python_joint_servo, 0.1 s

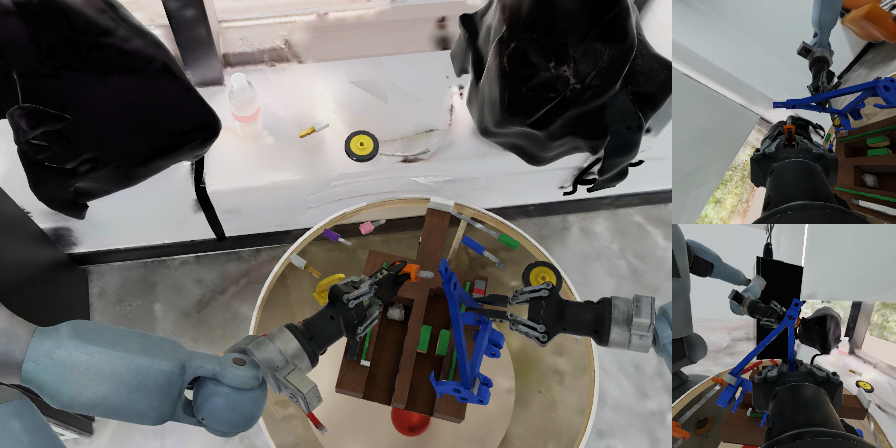R joints -154 -44 96 70 81 29 -70, 480 -59 259, -18 96 -22, 98 20 7, 12. L joints -9 -24 75 -134 -16 27 -40, 466 55 314, 87 -49 -11, -33 -40 -86, 20. Camera 129 17 1232, 37 15 -92, 39 -92 0
right.servo_j([-2.685, -0.766, 1.682, 1.218, 1.409, 0.509, -1.214])
right.gripper.move(0.012)
left.servo_j([-0.151, -0.416, 1.315, -2.346, -0.281, 0.474, -0.695])
left.gripper.move(0.020)

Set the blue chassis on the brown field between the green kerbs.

right.servo_j([-2.693, -0.760, 1.688, 1.227, 1.435, 0.503, -1.207])
right.gripper.move(0.000)
left.servo_j([-0.135, -0.453, 1.305, -2.350, -0.298, 0.504, -0.737])
left.gripper.move(0.000)
